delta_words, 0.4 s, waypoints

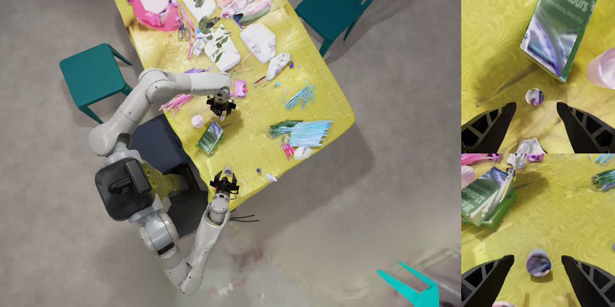R -9 1354 37, 13 70 70, 98 -1 -18, 61. L -37 1345 364, -5 97 -25, -98 -1 18, 51. Camera 1429, 1 99 11, 100 -1 0

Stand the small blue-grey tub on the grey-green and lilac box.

R left 1 down 5 near 9 cw 2 tipleft 1 open 1 L right 0 close 1
